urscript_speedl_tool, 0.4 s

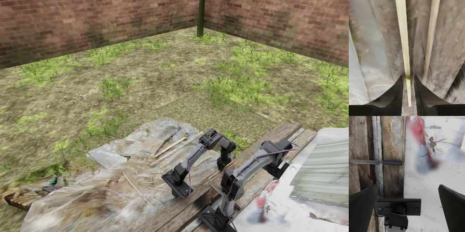R 502 897 638, 34 90 29, 66 0 -75, 87. L 373 1305 959, 8 98 -16, 60 -18 -78, 16. Camera 1310, 0 62 78, 100 0 0

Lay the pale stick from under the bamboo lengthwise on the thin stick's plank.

speedl(in_tool([0.000, 0.000, 0.000, 0.00, 0.00, 0.00]), a=5) # right
rq_move(0) # right
speedl(in_tool([0.026, 0.009, -0.094, 0.00, 0.11, 0.01]), a=5) # left
rq_move(209) # left
